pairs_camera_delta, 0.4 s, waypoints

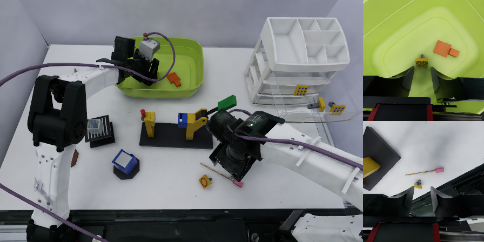R 129 138 633, 9 33 94, 76 59 -28, 49. L -126 -186 867, 47 -23 85, 79 54 -29, 50. Camera 704, 3 -49 -87

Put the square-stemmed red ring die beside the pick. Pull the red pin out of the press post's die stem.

R: position x=+41 y=-23 z=-36 rotation rx=-2.6 ry=-7.0 rz=-18.6 grip=+1 | L: position x=-6 y=-30 z=-65 rotation rx=+2.0 ry=+1.3 rz=-0.7 grip=-1
